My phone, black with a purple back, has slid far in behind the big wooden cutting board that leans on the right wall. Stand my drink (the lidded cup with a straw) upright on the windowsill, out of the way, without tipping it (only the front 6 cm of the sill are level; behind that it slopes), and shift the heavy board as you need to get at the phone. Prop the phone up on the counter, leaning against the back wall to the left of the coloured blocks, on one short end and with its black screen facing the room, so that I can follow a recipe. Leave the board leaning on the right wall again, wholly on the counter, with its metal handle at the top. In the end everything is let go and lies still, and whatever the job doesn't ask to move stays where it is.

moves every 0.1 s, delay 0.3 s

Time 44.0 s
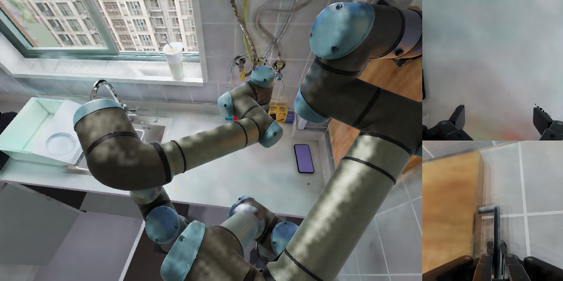C558 R616571351592526529528404497010 L538703382501600501400501509087

R499495500
R499495499
R499495499
R499495499
R499495499
R499495499
R499495499 L508502501
R499495499 L529510504
R499495499 L558521508
R499495499 L583535508500499500500
R499495499 L597547505
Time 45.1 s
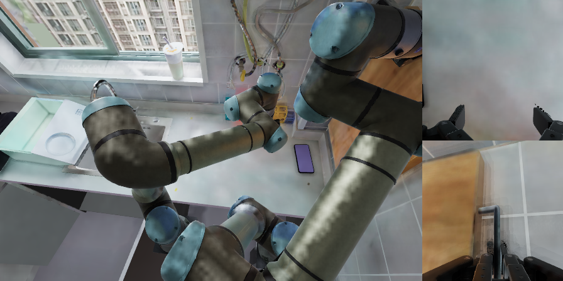C558 R616571351592526529528404497010 L540705381500600500400500509087

R499495499 L599556499500498500500
R499495499 L590558495
R499495499 L572552492
R499495499 L547536493
R499495499 L522517496
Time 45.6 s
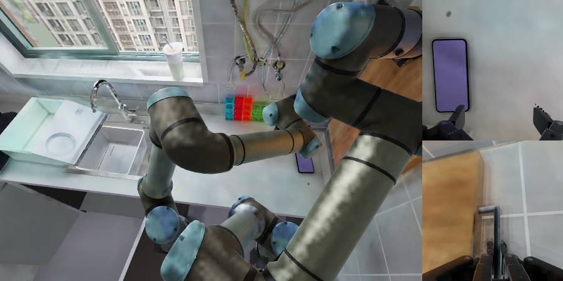C558 R616571351592526529528404497010 L582726382500600500400500507087

R499495500 L507504499
R499495500
R499495500
R499495499
R499495499
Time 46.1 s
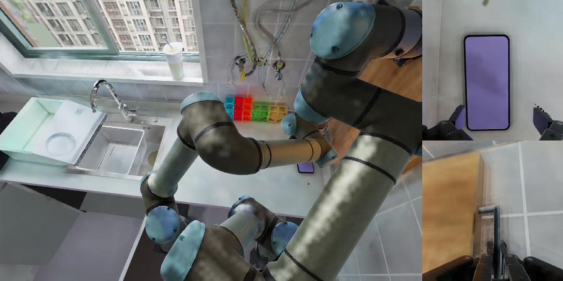C558 R616571351592526529528404497010 L594736381500600500400500507087

R499495499
R499495499
R499495499
R499495499 L503509499500499500500
R499495499 L510528497500498500500
R499495499 L513535496
R499495499 L509524497
R499495500 L503507499
R499495500
R499495499
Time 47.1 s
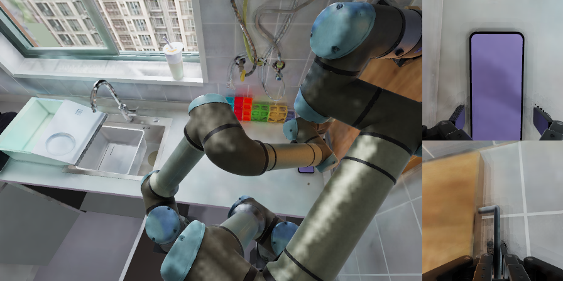C558 R616571351592526529528404497010 L597745379500600500400500505087

R499495499
R499495499
R499495500
R499495500
R499495499
R499495499 L499501500500499500492
R499495499 L499502500500499500492
R499495500 L499503500500500500492
R499495500 L500503500
R499495500 L500503500
R499495499 L500503500
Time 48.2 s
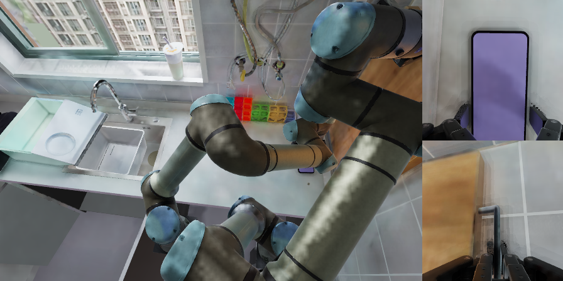C558 R616571351592526529528404497010 L597745379500600500400500504079

R499495499 L500503500
R499495499 L499503500
R499495500 L499503500
R499495500 L499503500
R499495500 L500503500
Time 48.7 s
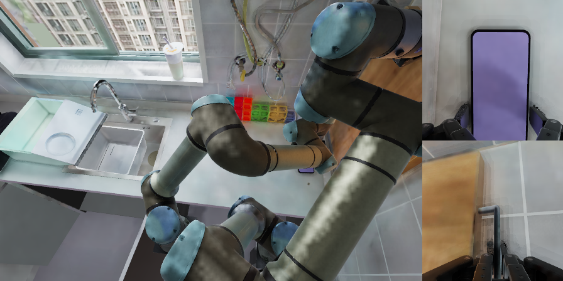C558 R616571351592526529528404497010 L597746379500600500400500505079

R499495499 L500503500
R499495499 L500504500
R499495499 L499503500
R499495500 L500500500
R499495500
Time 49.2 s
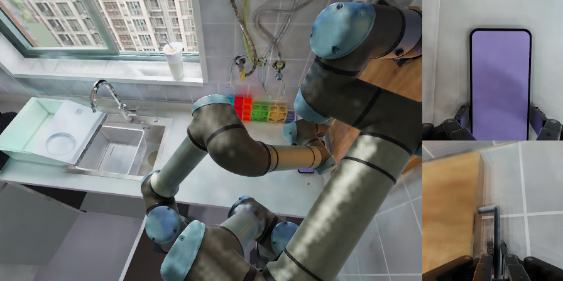C558 R616571351592526529528404497010 L597748379500600500400500505079

R499495499 L500499500
R499495499
R499495499 L500497500
R499495500 L500494500
R499495500 L500494500
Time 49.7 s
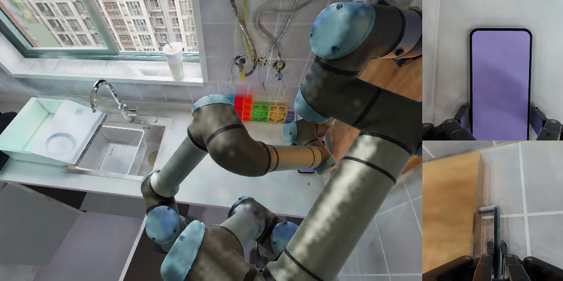C558 R616571351592526529528404497010 L597747379500600500400500505079

R499495499 L501495500
R499495499 L501498500
R499495499 L501498500
R498495500 L501498500500500499460
R498495500 L500499500500500499460
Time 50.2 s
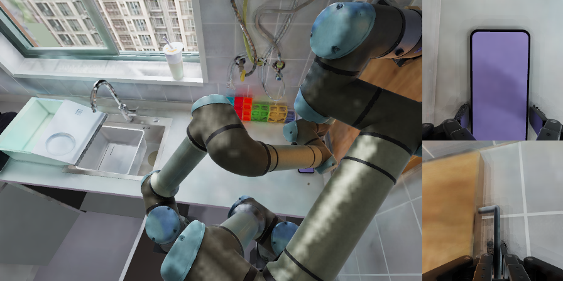C558 R616571351592526529528404497010 L597746379500600500400500505079

R499495500 L500500500500500500460
R500496499 L499501500500500500460
R500496499 L499500501500500500460
R499495499 L500501500500500500460
R499495500
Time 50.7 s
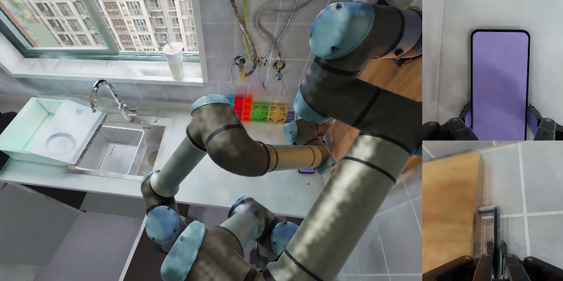C558 R616571351592526529528404497010 L598746379500600500400500505072

R499496500
R499496500
R499495499
R499495499
R499495499
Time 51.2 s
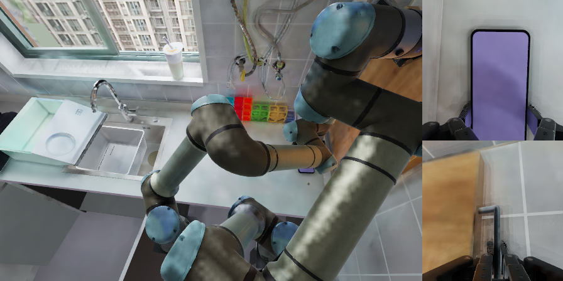C558 R616571351592526529528404497010 L598746379500600500400500505072

R499495499
R499496499
R499495499
R499495500
R499496500
R499496500
R499495499
R499495499
R499495499 L489491501
R499495499 L479482501
R499495499 L461470500499499500490
R499495499 L452465499498499499490
R499495499 L444462498497499499490
R499495499 L445462498497499498490
R499495499 L445463498496498498490
R499495500 L444463498494498498490
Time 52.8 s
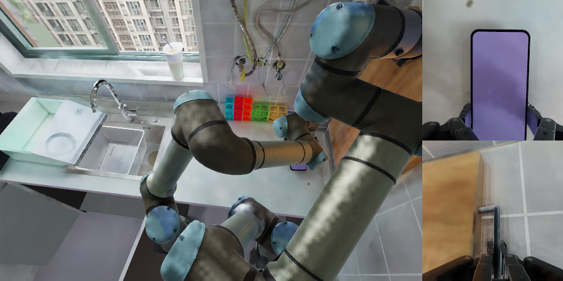C558 R616571351592526529528404497010 L584736379500600498400500504072

R499495500 L444463497491497498490
R499495500 L444462497489496497490
R499495499 L445463497488495496490
R499495499 L445463497488495496490
R499495499 L445463497487494496490
